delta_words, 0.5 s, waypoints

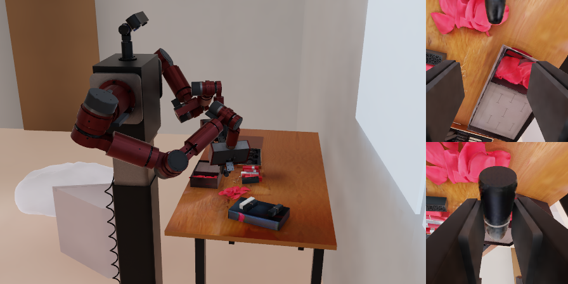R 50 743 1719, -12 87 48, -97 0 -24, 19. L 27 710 1809, 2 100 -8, -97 0 -23, 45. Camera 867, 0 34 94, 100 0 0

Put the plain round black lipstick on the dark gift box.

R down 1 tipaway 0 close 7 L left 7 up 22 away 29 tipaway 0 open 1
